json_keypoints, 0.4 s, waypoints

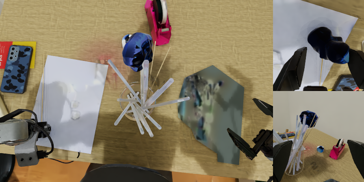R 212 -227 269, 58 81 10, 81 -59 7, 82. L 123 297 52, 2 13 -99, -22 97 12, 56. Camera 149 19 701, 20 -1 -98, 12 -99 4
{"right": {"points": [143.0, -324.0, 257.2, 171.3, -197.0, 266.0, 253.5, -256.6, 273.0]}, "left": {"points": [120.8, 281.5, 171.2, 114.3, 333.6, 56.8, 131.2, 260.1, 47.6]}}

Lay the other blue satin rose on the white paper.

{"right": {"points": [143.3, -324.0, 257.0, 171.5, -197.0, 265.8, 253.8, -256.6, 272.8]}, "left": {"points": [109.2, 279.5, 203.9, 105.2, 321.7, 85.1, 126.0, 247.4, 83.1]}}
